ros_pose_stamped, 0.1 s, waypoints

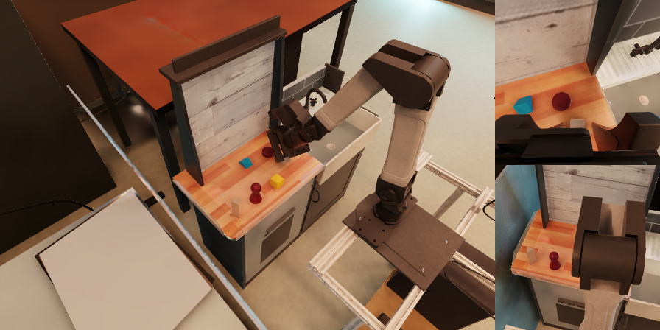R 337 12 18, 57 -17 -80, -29 -96 0, 59. Camera -52 532 735, 48 -43 -76, -67 -74 0
pose: {position: {x: 0.3375, y: 0.0120, z: 0.0181}, orientation: {x: 0.939, y: -0.141, z: 0.310, w: 0.045}}
gripper: {position: 0.0587}

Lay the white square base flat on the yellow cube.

pose: {position: {x: 0.3366, y: 0.0124, z: 0.0178}, orientation: {x: 0.940, y: -0.140, z: 0.309, w: 0.045}}
gripper: {position: 0.0153}
